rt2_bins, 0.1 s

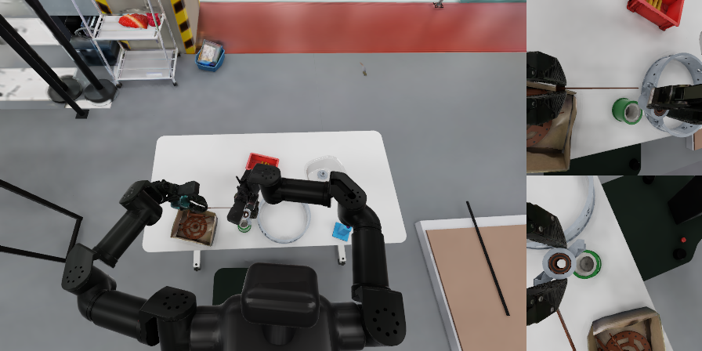R 380 91 120, -17 8 -98, 39 92 1, 42. L 417 265 114, -1 -51 -86, -100 0 1, 8. Camera 69 41 1227, 41 -2 -91, -2 -100 2

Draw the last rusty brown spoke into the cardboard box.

0 128 127 128 128 129 128 255 122 137 129 130 127 135 255
